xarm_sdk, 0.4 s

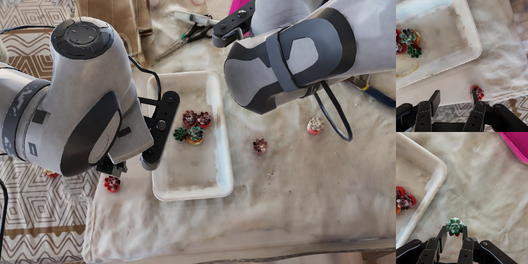R 430 -176 67, 2 0 -100, 56 -83 1, 29. L 319 83 79, -2 -2 -100, -93 36 1, 54. Camera 17 -6 849, 40 -5 -92, -8 -100 2
right.set_servo_cartesian([430.2, -175.8, 67.1, 179.2, -0.7, 34.4])
right.set_gripper_position(279)
left.set_servo_cartesian([319.2, 83.0, 79.5, 179.1, -1.3, -111.2])
left.set_gripper_position(522)

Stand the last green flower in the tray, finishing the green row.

right.set_servo_cartesian([374.5, -135.2, 85.3, 179.7, 0.1, 46.5])
right.set_gripper_position(171)
left.set_servo_cartesian([298.2, 122.5, 78.1, 180.0, 0.1, -121.1])
left.set_gripper_position(523)
